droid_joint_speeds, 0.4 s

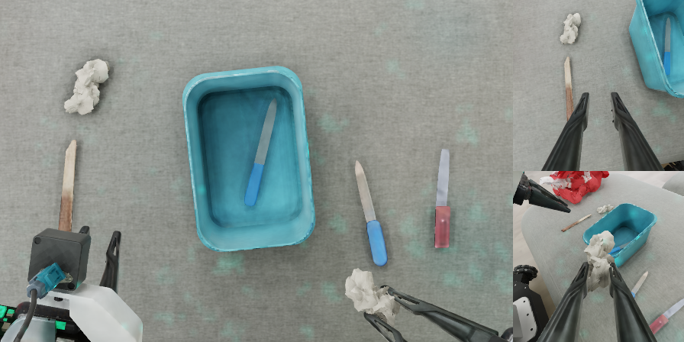R joints 9 -40 15 -29 35 24 21, 210 -101 138, 53 76 -37, 79 -60 -10, 17. L joints -7 22 -31 -21 -15 25 53, 259 101 83, 67 -15 -73, -20 -98 2, 21. Camera 292 -12 707, 2 0 -100, -3 -100 0

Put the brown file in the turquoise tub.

[0.00, 0.00, 0.00, 0.00, 0.00, 0.00, 0.00, 0.98, 0.22, 0.01, 0.19, 0.78, -0.24, -0.35, -1.12, 0.50]
